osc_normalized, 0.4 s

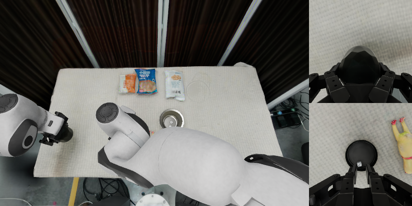R 374 181 78, 0 0 -100, -39 -92 -1, 19. L 361 462 102, 0 -1 -100, -99 17 0, 68. Camera 205 28 878, 41 3 -91, 10 -99 1

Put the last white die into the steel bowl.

[0.003, 0.005, -0.099, -0.001, 0.003, -0.006, 0.56, 0.000, 0.000, 0.000, 0.000, 0.000, 0.000, 0.34]
